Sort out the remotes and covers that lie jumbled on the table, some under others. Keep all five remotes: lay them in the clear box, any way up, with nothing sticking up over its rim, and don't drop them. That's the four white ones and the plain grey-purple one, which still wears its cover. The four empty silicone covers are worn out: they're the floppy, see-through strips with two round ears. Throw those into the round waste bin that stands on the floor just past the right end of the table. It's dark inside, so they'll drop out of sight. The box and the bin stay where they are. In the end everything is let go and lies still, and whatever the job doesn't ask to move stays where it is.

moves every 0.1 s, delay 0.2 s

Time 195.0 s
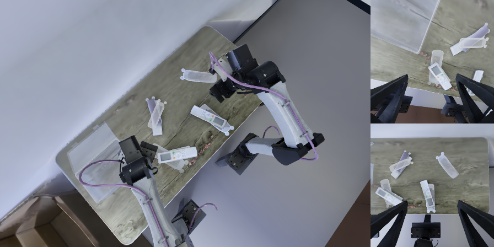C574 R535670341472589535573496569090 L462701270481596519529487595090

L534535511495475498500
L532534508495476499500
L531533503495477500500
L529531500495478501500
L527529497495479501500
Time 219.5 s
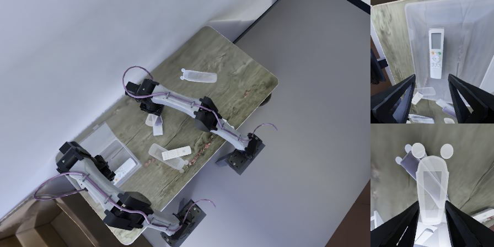C574 R464725333502600498593497464045 L420711254505597475429521567061

R499484501502500503500
R498487501502500503500
R498492501
R498497501
hold
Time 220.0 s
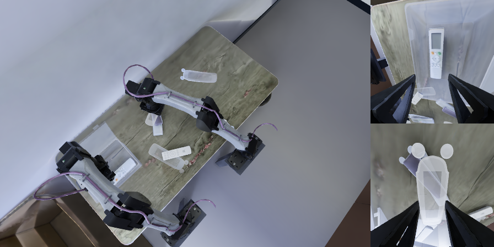C574 R464721333500600499593500464045 L420711254505597475429521567061

R499502501
R499501502
R499502502
R499501501
R499501501
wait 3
R500501504
R503502515500501501500
R508503533501501502500
R515505553502501502500
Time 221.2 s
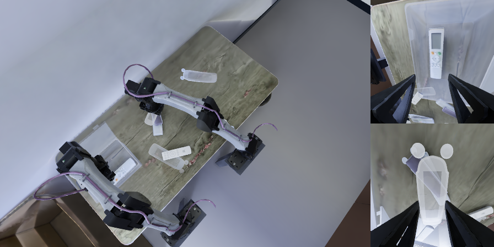C574 R463720333499600500593501464045 L420711254505597475429521567061

R525506576504501503500
R535507593506501504500
R545511603507500504500
R557512610509498503500
R572513615511497502500
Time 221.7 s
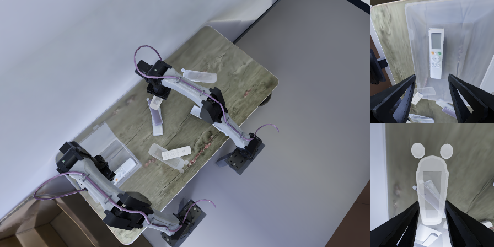C574 R472719358493600505591508458045 L420711254505597475429521567061

R588514617513497501500
R561515579510495500500
R572517576510495497500
R588516577511495495500
R617514586514496494500
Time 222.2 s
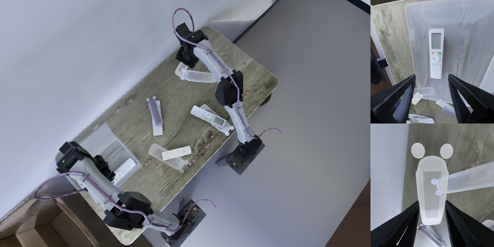C574 R504718401490597520586519453045 L420711254505597475429521567061

R596515567511498495500
R613514563511499493500
R621514553511497490500
R637512548513496488500
R603513535509496491500
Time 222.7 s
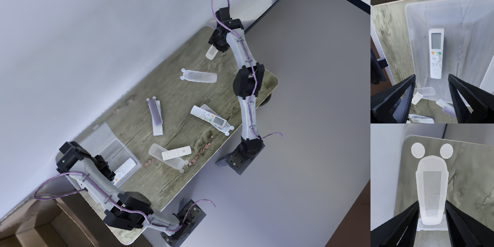C574 R547717427498594535585520452045 L420711254505597475429521567061

R616514526508498489500
R619512517508497487500
R628511510508497485500
R638510500507499484500
R636512490505500483500
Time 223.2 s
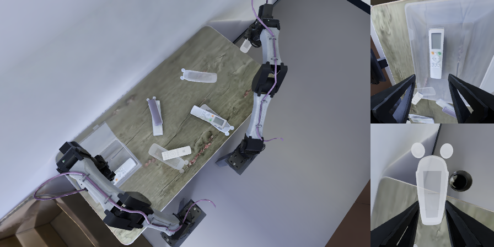C574 R597715437512588546586514451045 L420711254505597475429521567061

R615514485503499485500
R587514486502497486500
R559515491501495489500
R534517498500495493500
R517515503500495496500
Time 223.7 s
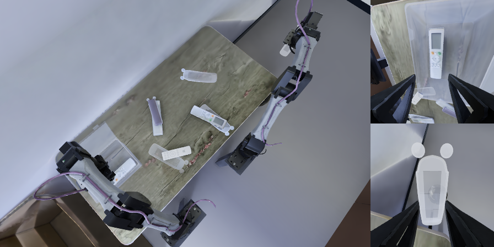C574 R648713428532581550583502444045 L420711254505597475429521567061

R508516506500496498500
R504516507501496499500
R504515507501497499500
R504515507
R503516505
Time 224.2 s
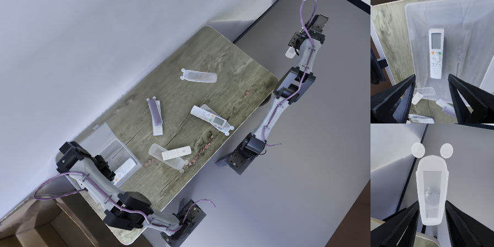C574 R653714427534579550584498446045 L420711254505597475429521567061

R502517504
R500515502
R499509501
R499502501
R500497501
